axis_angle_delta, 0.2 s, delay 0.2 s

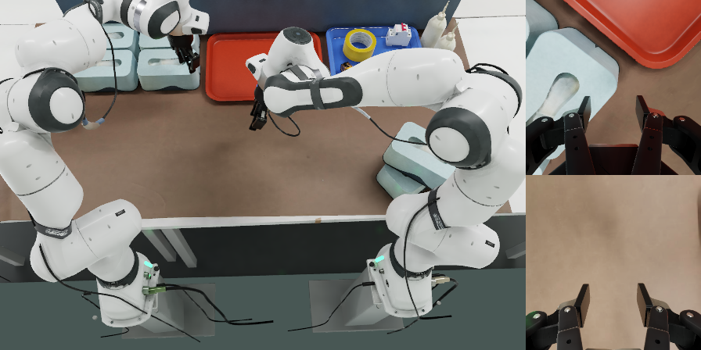R 394 23 123, -7 33 -94, 99 -8 -10, 52. L 614 235 120, -1 2 -100, -78 -63 0, 53. Camera -292 11 1175, 43 -1 -90, -2 -100 0

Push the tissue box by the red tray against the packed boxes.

right position: -1.4 -6.7 0.8; rotation: -0.59 -0.48 -0.65 6.2; gripper: 5.2
left position: 3.3 -2.6 -0.5; rotation: 0.13 0.07 -0.99 22.2; gripper: 5.4
